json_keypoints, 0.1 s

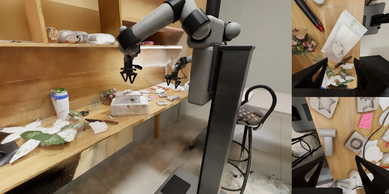R 389 -360 120, 11 9 -99, 98 -15 10, 89. L 460 106 234, 1 0 -100, -99 14 -1, 73. Camera -285 767 456, 63 -71 -33, -75 -66 0
{"right": {"points": [375.3, -370.4, 238.8, 335.2, -352.0, 114.5, 442.6, -368.0, 125.5]}, "left": {"points": [459.2, 105.5, 353.7, 413.7, 112.6, 233.5, 506.2, 99.6, 234.0]}}

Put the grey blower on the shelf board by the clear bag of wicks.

{"right": {"points": [357.4, -374.1, 215.1, 310.5, -359.6, 92.7, 417.6, -379.7, 97.9]}, "left": {"points": [459.2, 105.5, 353.7, 413.5, 112.7, 233.5, 506.5, 99.6, 234.0]}}
